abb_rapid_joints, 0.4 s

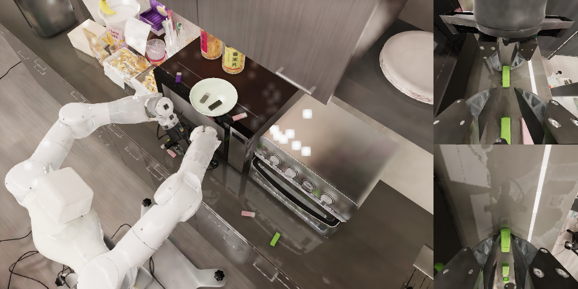R joints 16 -90 -54 -53 -104 -19 -54, 526 5 16, 0 20 -98, -100 -3 0, 17. L joints 9 -56 -1 -64 -37 21 -64, 524 61 39, 2 -57 -82, -100 -3 0, 32. Camera 123 -486 1242, 37 35 -86, 69 -72 0
T_ROB_R: MoveAbsJ [16.1,-90.2,-54.0,-52.9,-103.9,-19.2,-54.0], vmax, fine, tool0;
T_ROB_R: g_MoveTo 17.1;
T_ROB_L: MoveAbsJ [9.4,-55.7,-0.9,-64.1,-36.9,21.2,-64.5], vmax, fine, tool0;
T_ROB_L: g_MoveTo 32.1;

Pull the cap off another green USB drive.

T_ROB_R: g_MoveTo 0.0;
T_ROB_L: MoveAbsJ [11.6,-58.1,-0.6,-62.4,-36.6,20.4,-62.2], vmax, fine, tool0;
T_ROB_L: g_MoveTo 32.7;
